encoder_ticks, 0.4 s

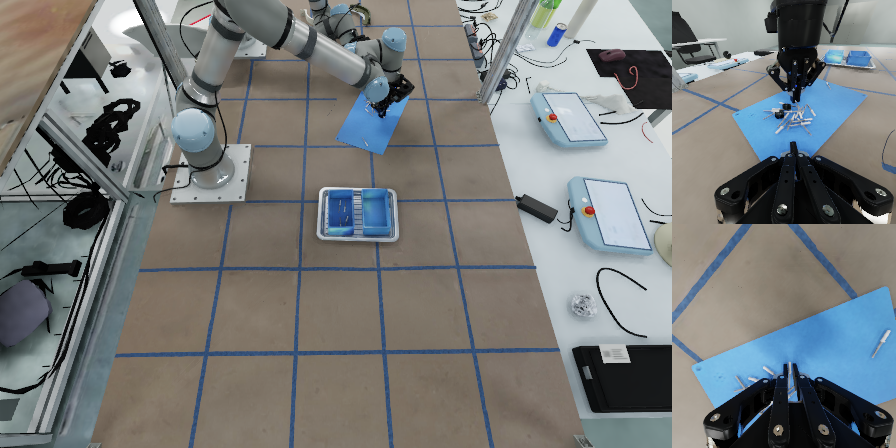R joints 103 -56 94 -128 -90 58, 605 -98 16, 0 0 -100, -71 -71 0, 11. L joints -90 -131 -125 19 41 50, 554 42 16, 36 -75 -56, -90 -43 0, 0. Camera 419 -1112 993, 0 48 -88, 100 -1 0
3218,1408,3112,590,1026,2704,11,1025,558,624,2260,2516,2614,0

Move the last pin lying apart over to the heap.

3218,1382,3094,635,1026,2704,18,1025,558,624,2260,2516,2614,0
